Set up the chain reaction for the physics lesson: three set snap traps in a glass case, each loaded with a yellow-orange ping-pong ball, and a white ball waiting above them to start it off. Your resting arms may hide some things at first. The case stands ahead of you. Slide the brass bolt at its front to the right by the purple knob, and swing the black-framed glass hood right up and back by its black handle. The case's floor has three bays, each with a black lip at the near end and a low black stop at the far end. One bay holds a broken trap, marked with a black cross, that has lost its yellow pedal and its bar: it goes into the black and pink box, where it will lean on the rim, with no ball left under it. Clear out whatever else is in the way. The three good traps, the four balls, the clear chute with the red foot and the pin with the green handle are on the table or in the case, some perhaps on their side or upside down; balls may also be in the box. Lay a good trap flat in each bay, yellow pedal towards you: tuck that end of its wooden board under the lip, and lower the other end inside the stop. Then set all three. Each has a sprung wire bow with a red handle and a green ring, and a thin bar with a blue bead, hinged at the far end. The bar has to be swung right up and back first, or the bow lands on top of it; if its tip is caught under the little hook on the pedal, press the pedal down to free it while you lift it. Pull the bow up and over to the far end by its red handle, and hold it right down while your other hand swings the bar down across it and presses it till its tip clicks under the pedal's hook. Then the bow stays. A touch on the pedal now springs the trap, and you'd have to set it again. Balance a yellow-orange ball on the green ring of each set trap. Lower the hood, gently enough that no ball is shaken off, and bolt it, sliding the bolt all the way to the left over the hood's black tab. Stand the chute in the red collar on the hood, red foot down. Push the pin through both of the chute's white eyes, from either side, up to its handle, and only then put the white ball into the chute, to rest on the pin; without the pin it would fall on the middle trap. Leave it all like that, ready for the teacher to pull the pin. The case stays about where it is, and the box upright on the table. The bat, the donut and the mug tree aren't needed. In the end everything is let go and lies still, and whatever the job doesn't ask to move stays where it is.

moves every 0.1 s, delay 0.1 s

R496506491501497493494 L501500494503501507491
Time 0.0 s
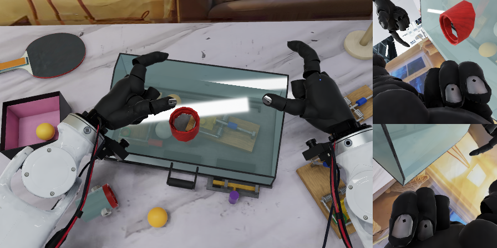C561 R535627338413531539459498409094e580610210 L485627336599506512487520597095e412609224

R492512482501495486494 L502500487506503513491
R490515478501494483493 L504500483507504515489
R489515477501493483495 L504501482507504516492
R489515477501493483492 L504502481507504515490
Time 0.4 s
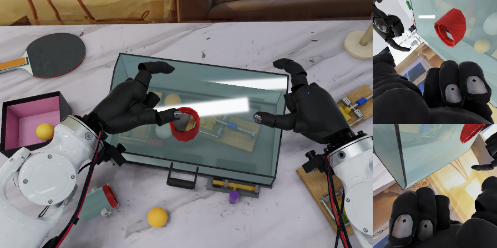C561 R532631332419548533465507406084e584608207 L485628331597523509488509599080e408608222

R489515477501493483494 L504504481507503515493
R488514477501493484493 L505507480507503516491
R488514477501493483495 L506506479507504515494
R488515477501493483493 L505506480507504515491
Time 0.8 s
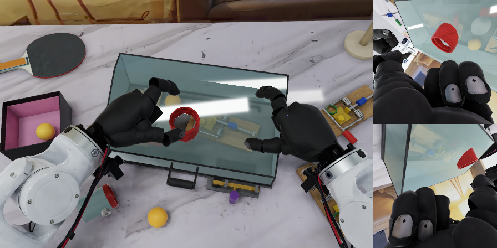C561 R527637323430567527477515404073e589605204 L486630324589544509492496600065e402605219

R489514477501493484495 L504507480507504515493
R489515476501494484492 L505508479506504515491
R488514476501494483494 L505509479506504516494
R487514476500493483493 L506512479507504516493
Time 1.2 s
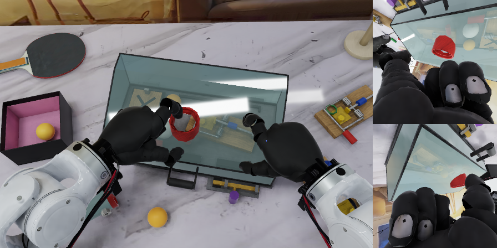C561 R523643314447582523490521403062e592603203 L487633317578562511500484599050e398602217

R488513477501493484495 L506515480507504515495
R488513478501493484492 L506521480506504514500
R489512480501494486494 L504522483505503513500
R492507486501496491500 L504518487503502509500
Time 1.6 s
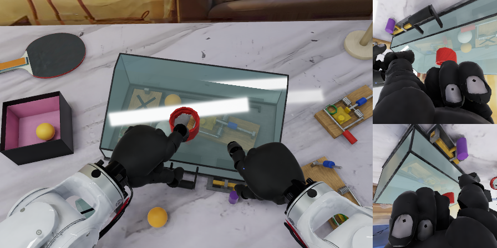C561 R519649305467592519505522403050e594601202 L488640310563577515509474596043e396601216

R494505490500497493495 L503515490502502506500
R496505492500497494495 L502514492502501505500
R496503494501498495500 L501514494501501505500
R497503495501498496500 L502511495501501504500
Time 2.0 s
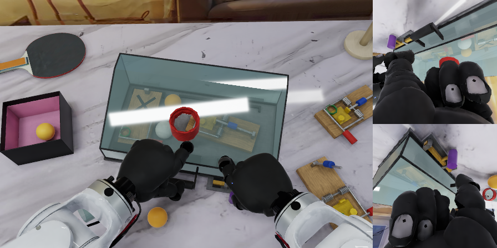C561 R517652301476595518511521403044e595601203 L489646307555582517514471595043e396601215

R496502496500498497500 L501509496501501503500
R498502496500499497500 L502508497501501502500
R498501497501499497500 L501507497501500502500
R497502496500499497500 L501507497501500503500
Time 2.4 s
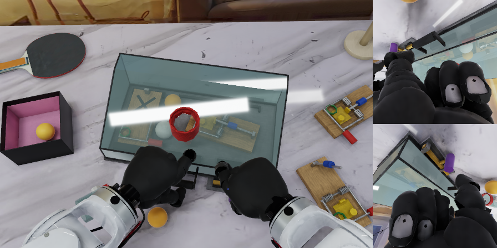C561 R516653299480596518514521403044e595601203 L489649305552584518516470594043e396601215

R497502496500499498500 L501507497
R498500499 L501505497
L501502499
hold
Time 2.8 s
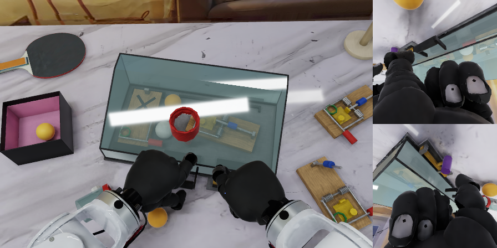C561 R515654298483597518516521403044e594601203 L489651304550585519517469594043e397602215

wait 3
R500509500 L501510500500500501489
R500516500 L501518500500500501489
R501519499 L500519500
R501511499 L500510500
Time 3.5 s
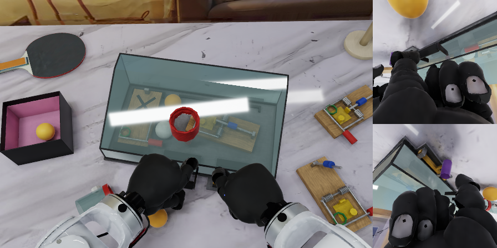C561 R515658298482597518516521403043e593602203 L489656304549585519517469594032e398603215

R500509499 L500507501
R499509500 L501508501
R500510500 L500509501
R500506500 L501506501
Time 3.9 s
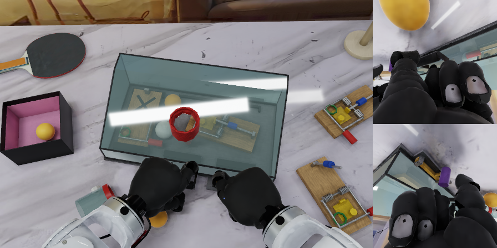C561 R515662298483597518515521403043e592603203 L489660304549585519517470594032e399604215

R500506499 L500502501
R499506500
R500508500
R500507500
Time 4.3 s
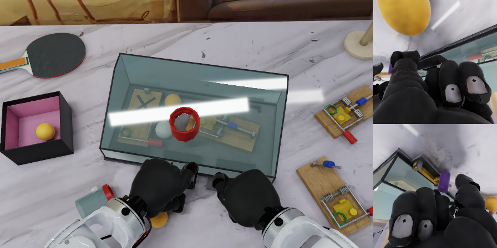C561 R515664298483597518515521403043e592603203 L489661304549585519517470594032e400604215

R500504499500499499460 L500499501501501500469
R499501499500499500460 L500499501501500500469
R500500501500500500486 L499501500500500500490
R500500501500500500486 L499501500500500500490
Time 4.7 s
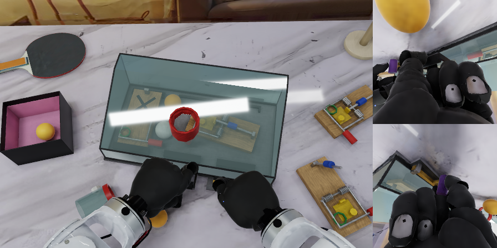C561 R515666298483597518516521404018e591603203 L490660304550585519518469593015e400604215

R500500500500500500486 L499501500500500500490
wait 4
R504500500
R509500499
R511500499
R510500499
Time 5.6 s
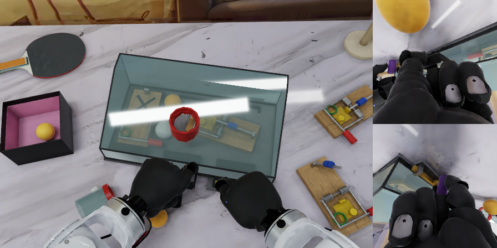C561 R517666298483597518516521404018e592603203 L490660304550585519518468593015e400604215

R509500499
R509500499
R509500499
R509500499
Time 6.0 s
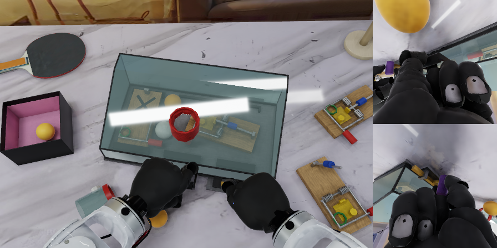C561 R520666297483597518516521404018e594601202 L490660304550585519518468593015e400604215

R507500500
R504500500
R503500500
R503500500
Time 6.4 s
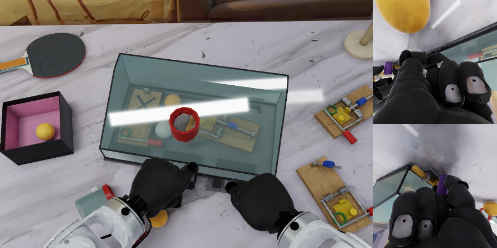C561 R521666297482597518516521404018e595600202 L490660304550585519518468593015e400604215

R503500500
R503500500
R503500500
R503500500
R503500500
R503500500
R503500500
R503500500
R503500500
R503500500
R503500500500500500526 L500486504
R503500500500500500526 L501472508
R503500501500501499516 L502463511
R501493497 L504458516
R501486495 L505456519
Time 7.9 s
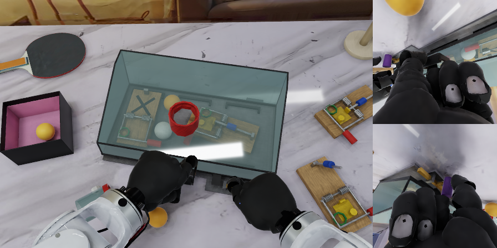C561 R522665297483597518516521403035e596600201 L489653306548586516518472594015e398602216

R503484496 L505456520503500498490
R503484495 L505456523504500498490
R503483494 L506457524504500499490
R503483495 L506459524503500499490
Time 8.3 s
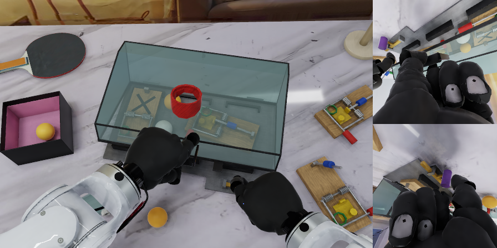C561 R523659295483597518516521403035e599597200 L490641311548586516518472594014e398601221

R502490497 L506461526503500498491
R500497499 L506462528503500498491
L506465527503500499491
L506468529503500500491
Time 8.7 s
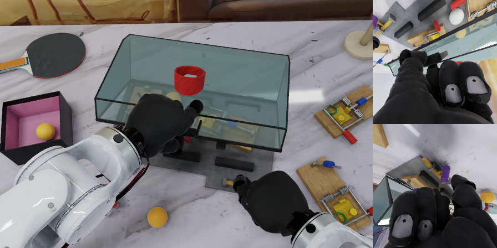C561 R524656294483597518516521404035e601595199 L492628320549585517518471594014e400601228

L506470530
L506474529
L505478530
L506479532
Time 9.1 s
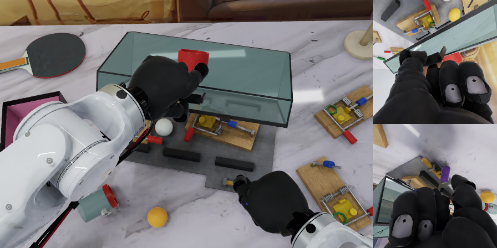C561 R524656294483597518516521404035e601595199 L494618331549585518518470594014e405601238

L505482531
L505485532
L505487534
L505489532
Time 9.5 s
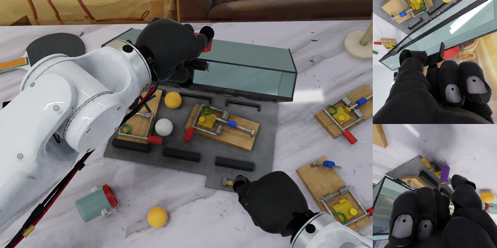C561 R524656294483597518516521403035e601595199 L497611344550585519518469593014e411599248

L504492532
L504494535
L504495534
L504498532
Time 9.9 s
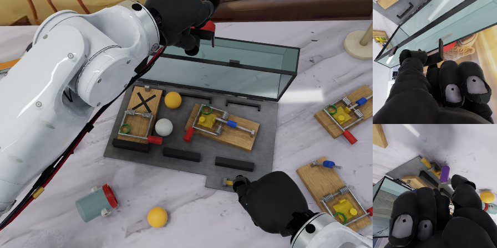C561 R524656294483597518516521403035e601595199 L500607357550584519518469593014e418595257

L503500529
L501501520
L500503517
L500503516
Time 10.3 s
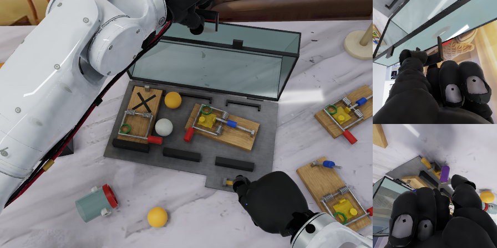C561 R524656294483597518516521403035e601595199 L502606367551584519518469593014e423591263

L500503515
L499503509
L499503507
L499503508
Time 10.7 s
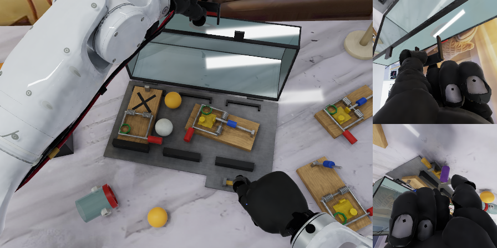C561 R524656294483597518516521403035e601595199 L503606371551584519518469593014e427589266

L499503508
L498503508
L498503508
L498503508
